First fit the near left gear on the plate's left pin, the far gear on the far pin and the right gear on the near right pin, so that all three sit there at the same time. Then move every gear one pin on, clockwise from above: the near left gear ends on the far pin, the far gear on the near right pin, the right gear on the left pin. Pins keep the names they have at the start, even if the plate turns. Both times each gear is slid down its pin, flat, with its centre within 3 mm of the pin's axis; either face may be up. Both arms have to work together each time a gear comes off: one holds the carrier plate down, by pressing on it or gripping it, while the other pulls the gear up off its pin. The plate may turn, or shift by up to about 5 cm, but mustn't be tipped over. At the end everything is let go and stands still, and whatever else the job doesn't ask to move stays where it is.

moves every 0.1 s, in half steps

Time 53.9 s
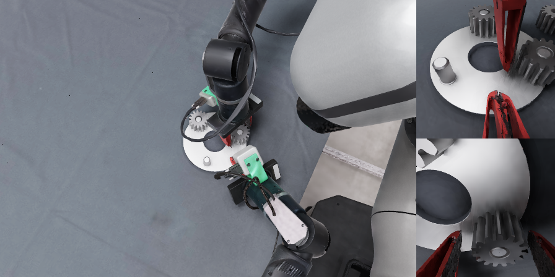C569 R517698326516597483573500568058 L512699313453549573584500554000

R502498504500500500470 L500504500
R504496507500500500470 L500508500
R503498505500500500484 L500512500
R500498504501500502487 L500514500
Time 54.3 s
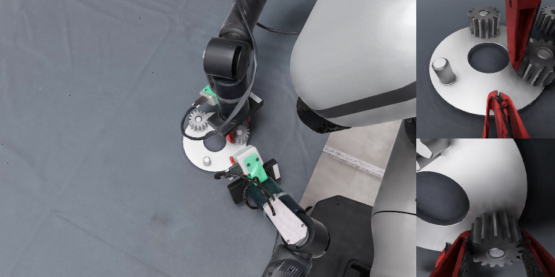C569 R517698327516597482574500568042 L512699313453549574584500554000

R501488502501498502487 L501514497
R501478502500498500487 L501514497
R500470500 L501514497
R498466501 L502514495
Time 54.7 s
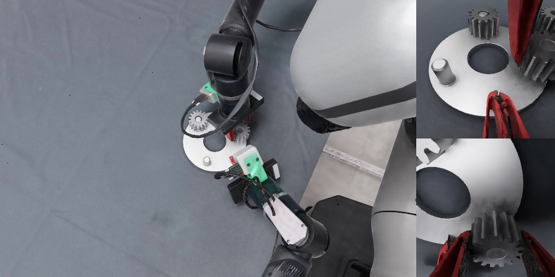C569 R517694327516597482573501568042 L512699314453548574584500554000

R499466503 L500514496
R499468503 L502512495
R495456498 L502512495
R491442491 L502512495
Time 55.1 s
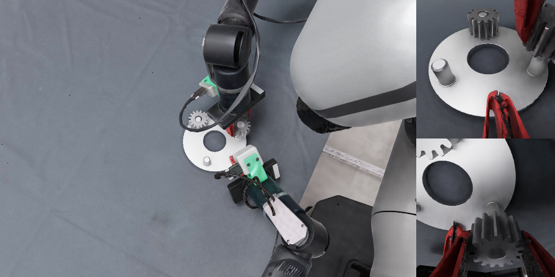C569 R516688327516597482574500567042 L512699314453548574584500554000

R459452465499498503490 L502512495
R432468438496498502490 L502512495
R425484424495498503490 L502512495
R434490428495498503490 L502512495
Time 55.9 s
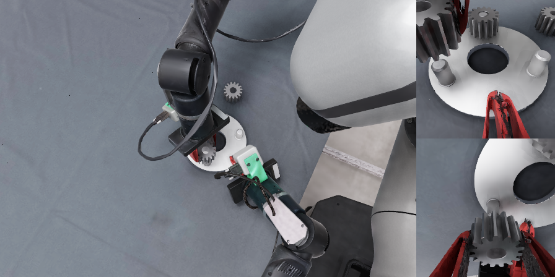C569 R499687312514597479574503567042 L512699314453548574584500554000

R501514493 L502502495
R501508493 L502500495
R500502496 L500500496
L501500497
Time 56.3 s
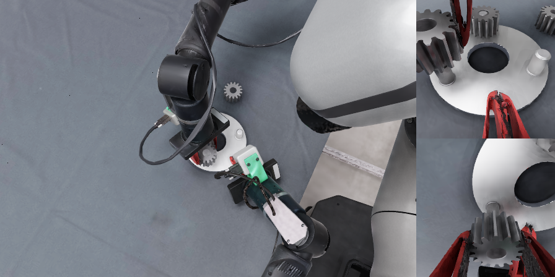C569 R499689312515597480574502567042 L512699313453549574584500554000

R500496496
R500496496
R501496497
hold
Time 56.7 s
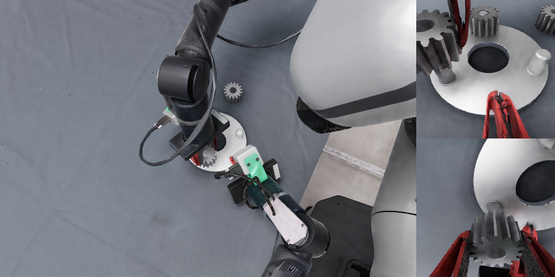C569 R499689312515597480574502567042 L512699313453549573584500554000

hold
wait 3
R504506498504498498490
R505514497505498497490
R505514493
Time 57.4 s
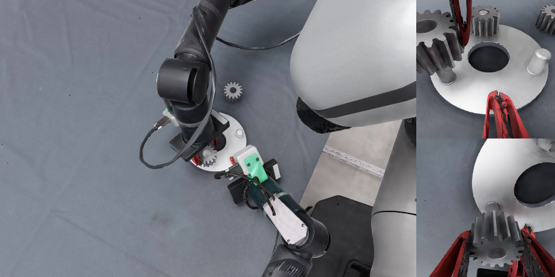C569 R500690311516597483573501568042 L512699313453549573584500554000

R504510495
R502508499
R500508500
R502508499
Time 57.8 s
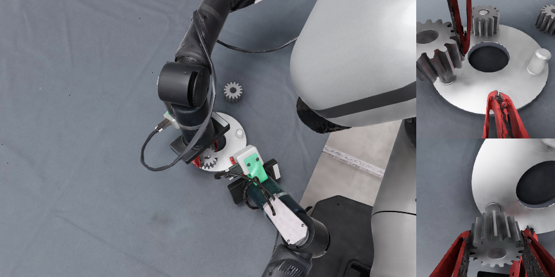C569 R500691311516597483573500568042 L512699313453549573584500554000

R502508499
R502510499
R502512499
R502510499
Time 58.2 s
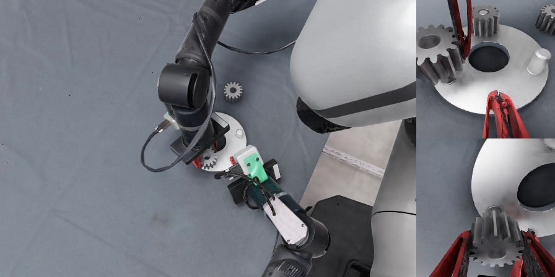C569 R500692311516597483573500568042 L512699313453549573584500554000

R502506499
R502504499
hold
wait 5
R500506500
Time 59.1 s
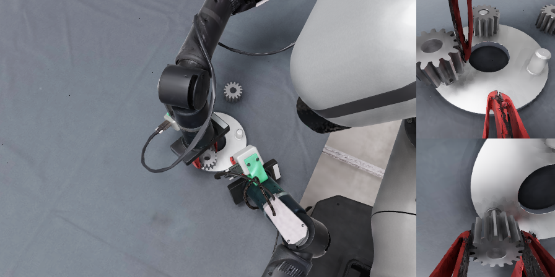C569 R500693311516597483573500568042 L512699313453549573584500554000

R500514500
R500518500
R502518499
R502516499
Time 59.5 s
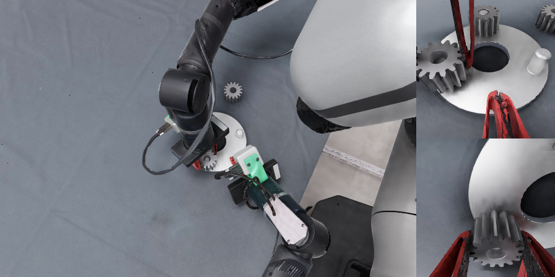C569 R500696311516597483573500568042 L512699313453549573584500554000

R500512500
R500508500500500500521
R500504500500500500521
R500480500500500500514
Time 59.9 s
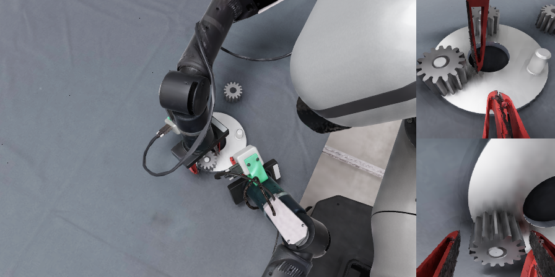C569 R500697311516597483573500568061 L512699313453549573584500554000

R500458500
R509444531
R520442562
R531470605
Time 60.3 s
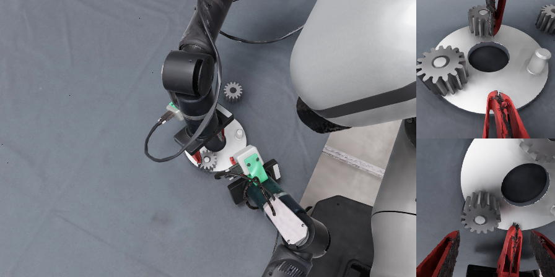C569 R502687317515597483571501570062 L512699313453549573584500554000

R537496629
R543510633502506499500
R542510627501508497500
R538510606501506497500
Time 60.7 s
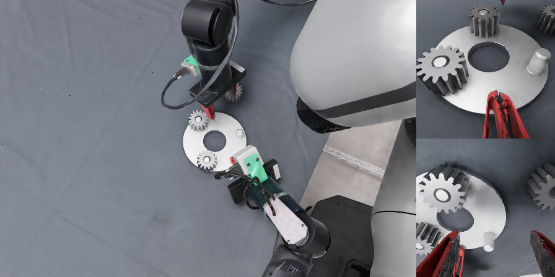C569 R509688341515597483572501569062 L512699313453549573584500554000

R535508590
R527504562
R521502545
R512502523
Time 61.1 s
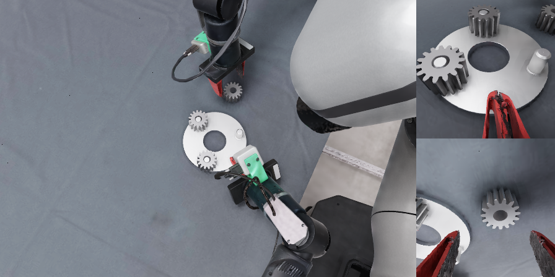C569 R512689352515597484573500569062 L512699313453549573584500554000

R506502508
R505500502
R505500502
R505500502
R503502501
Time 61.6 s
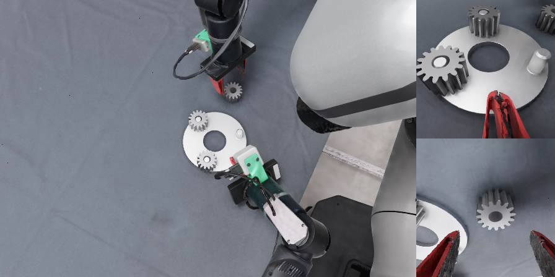C569 R513689353515597483573500568062 L512699313453549573584500554000

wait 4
R500512500
R502526499
R502536499
R500540500
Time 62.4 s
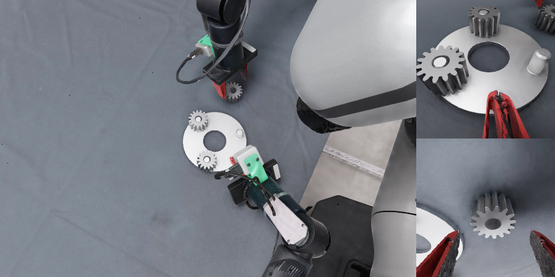C569 R514694353516597483573500568062 L512699313453549573584500554000

R497538499
R497538499
R496526500
R497514499
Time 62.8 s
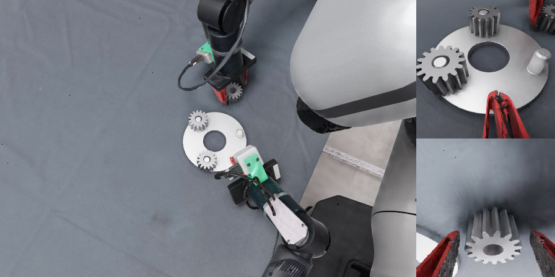C569 R515700352517597483573500568062 L512699313453549573584500554000

R495506498501500502492
R495504498501500502492
R496504500501500502470
R496502500500500500473
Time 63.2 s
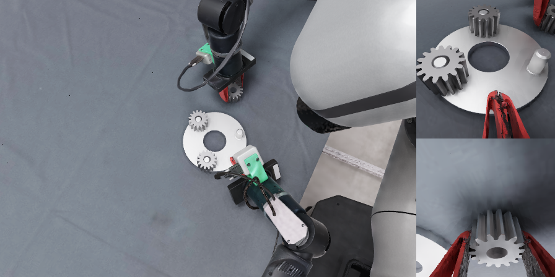C569 R514700352516597482573500568042 L512699313453549573584500554000

R498502501500500500486
R498502501500500500487
R498502501503500501487
hold
hold
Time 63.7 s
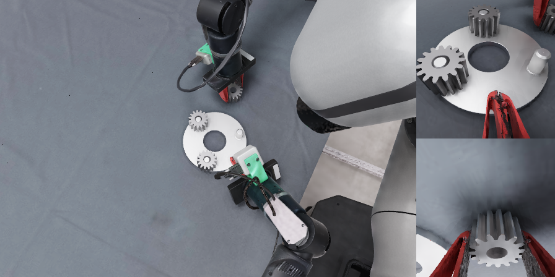C569 R514700352516597483573500568042 L512699313453549573584500554000

hold
hold
R498480501
R498458501
R502418490
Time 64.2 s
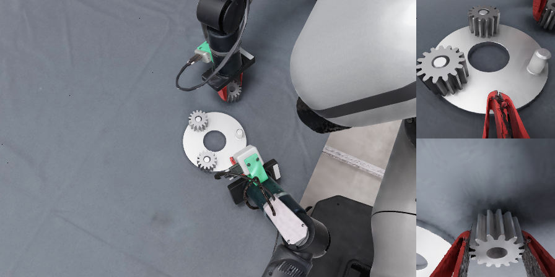C569 R514696352515598484574500568042 L512699313453549573584500554000

R503390480
R508416440496498500490
R512454404494498501490
R520482389491494500490
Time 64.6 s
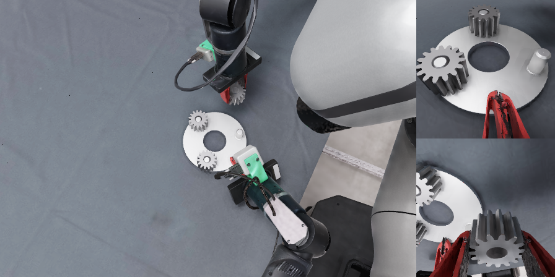C569 R515684340514597482575501566042 L512699313453549573584500554000

R519490396491492500490
R515506427495496498490
R511518447
R509520473
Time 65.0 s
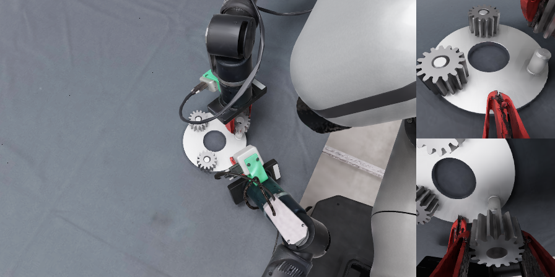C569 R517686327514597479574504567042 L512699313453549573584500554000

R508518489501496497490
R503510501
R504506500
R504500498
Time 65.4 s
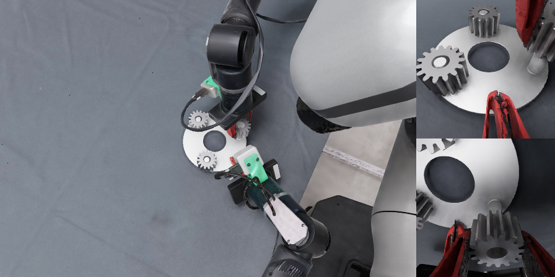C569 R517689326514597480574503567042 L512699313453549573584500554000

R504496498
R504494498
R504494500
R504494500
R501494502
R500496500
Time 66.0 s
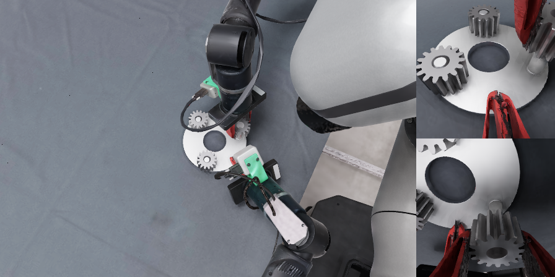C569 R517689326514597480574503568042 L512699313453549573584500554000

hold
hold
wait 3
R503506501504500498490
R504512500506500499490
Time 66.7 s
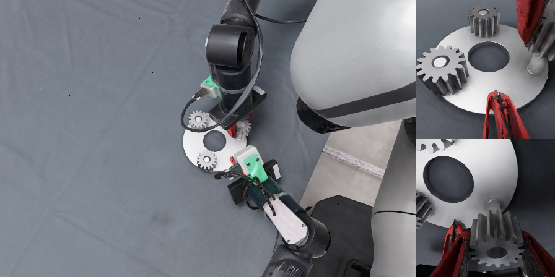C569 R517689327515597482573501568042 L512699313453549573584500554000

R504514498
R503510496
R500508500
R498508501
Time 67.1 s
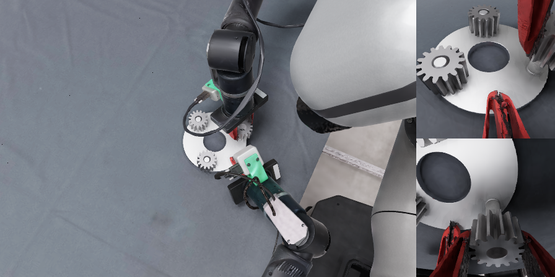C569 R518691326516597482573500568042 L512699313453549573584500554000

R500508500
R500508500
R500510500
R498512501
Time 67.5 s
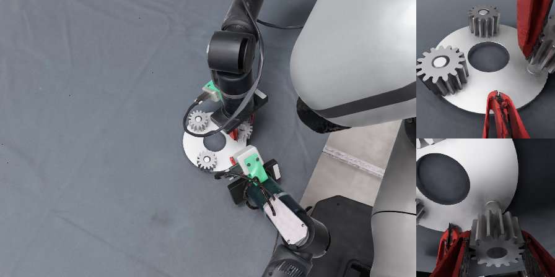C569 R518692326516597483573500568042 L512699313453549573584500554000

R498510501
R498510501
R498510501
R499510503
R499510503
R498510501
R498508501
R498508501
R498508501
R499508503
R499508503
R498508501
R498508501
R499498503
R499486503
R499482503496502500490
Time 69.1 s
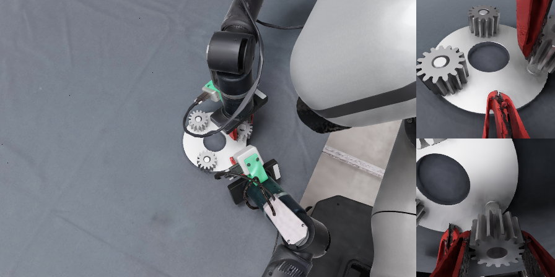C569 R518691326515597482574501568042 L512699313453549573584500554000

R499480503492502502490
R502488504496500502490
R502498504502498499490
hold
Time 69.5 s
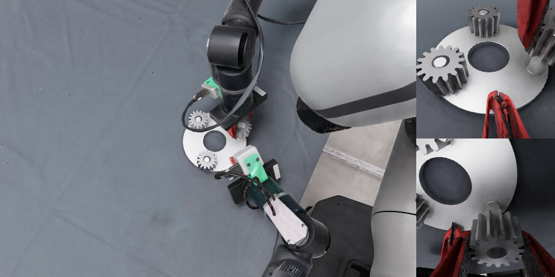C569 R517690327515597481574502567042 L512699313453549573584500554000

R503498496
R501496497
R502496499
R502494499
R502494499
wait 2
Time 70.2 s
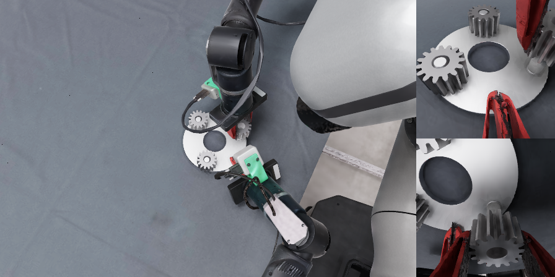C569 R517690326515597481574502567042 L512699313453549573584500554000

hold
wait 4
R500502500502500499490
R500506500504498500490
R499506498
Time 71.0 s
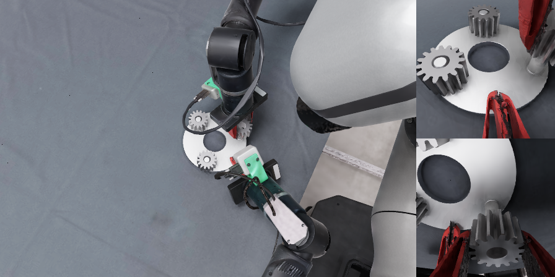C569 R518690326516597482573501568042 L512699313453549573584500554000

R499508498
R498510501
R498510501
R498510501
